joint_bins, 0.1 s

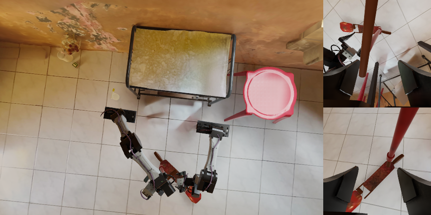R joints 175 171 84 30 62 60, -425 -139 -228, -19 90 -39, 98 16 -11, 87. L joints -134 131 111 -60 24 76, -361 -7 65, -40 17 -90, 52 85 -8, 87. Camera -4 5 1546, 6 3 -100, 15 -99 -2

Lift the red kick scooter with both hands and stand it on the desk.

127 132 129 135 129 124 255 127 130 128 130 128 131 255
